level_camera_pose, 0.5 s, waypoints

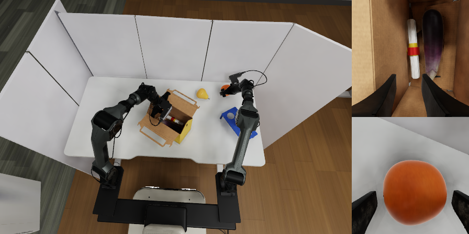R 361 1025 725, -19 88 44, 93 1 38, 99. L -52 920 517, 36 93 6, -55 26 -79, 32. Camera 1067, 1 89 46, 100 -1 0
R590756431481588544593501538099 L487730379536593506445526421032

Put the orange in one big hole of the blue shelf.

R589758435481586547593499538099 L487730379536593507445527421033
